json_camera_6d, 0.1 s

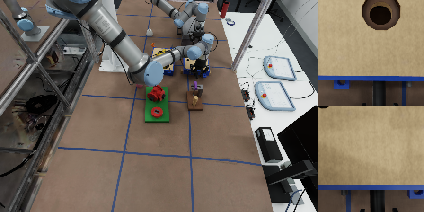R 293 -237 1295, -1 58 81, 100 6 -3, 42. L 319 -543 1489, -2 58 81, -100 -7 3, 40. Camera 986, 1 -58 -82
{"right": {"position": [0.293, -0.237, 1.295], "rotation": [0.071, -0.811, 0.580, 0.997, 0.063, -0.034], "gripper": 0.042}, "left": {"position": [0.319, -0.543, 1.489], "rotation": [-0.072, 0.811, -0.580, -0.997, -0.067, 0.029], "gripper": 0.040}}

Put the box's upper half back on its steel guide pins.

{"right": {"position": [0.292, -0.236, 1.300], "rotation": [0.070, -0.812, 0.579, 0.997, 0.063, -0.032], "gripper": 0.042}, "left": {"position": [0.318, -0.537, 1.497], "rotation": [-0.072, 0.812, -0.580, -0.997, -0.067, 0.030], "gripper": 0.040}}
